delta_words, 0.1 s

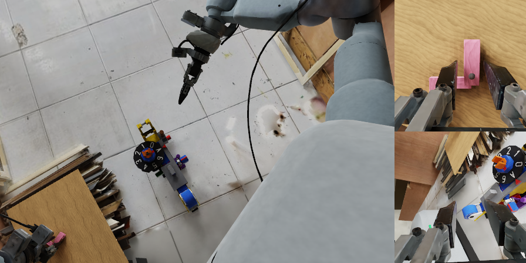R -49 877 395, -41 47 -78, -7 84 54, 33. L -446 1075 -3, 14 96 25, 85 1 -52, 28. Camera 1181, 0 95 32, 100 0 0

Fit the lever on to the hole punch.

R open 1 L right 1 down 5 away 1 tipaway 0 close 28
